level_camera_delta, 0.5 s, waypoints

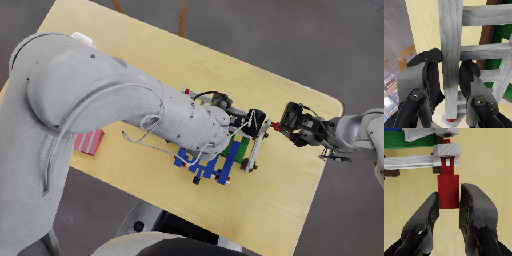R 270 761 183, -54 80 26, 41 -1 91, 20. L 84 762 255, 22 83 52, -31 56 -76, 16. Camera 920, 0 97 24, 100 0 0

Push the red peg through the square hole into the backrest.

R492501503500500500480 L500500500500500500484
